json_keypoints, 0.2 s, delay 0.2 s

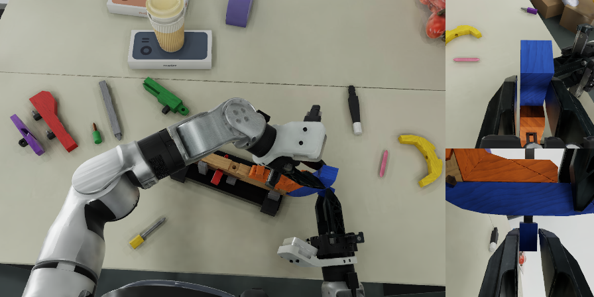R 267 -158 94, 97 23 11, -5 -28 96, 14. L 278 -141 143, -19 -85 -48, -98 22 -1, 20. Camera 62 -18 683, 41 6 -91, 14 -99 0
{"right": {"points": [150.8, -185.9, 80.4, 267.4, -153.1, 78.0, 265.8, -162.4, 110.2]}, "left": {"points": [300.4, -38.7, 201.6, 258.1, -136.7, 143.3, 297.0, -145.6, 143.6]}}

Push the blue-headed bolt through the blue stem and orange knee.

{"right": {"points": [152.3, -183.1, 81.3, 269.0, -153.6, 83.4, 268.3, -158.8, 102.7]}, "left": {"points": [300.2, -38.7, 201.8, 263.7, -138.1, 143.5, 291.3, -144.3, 143.7]}}
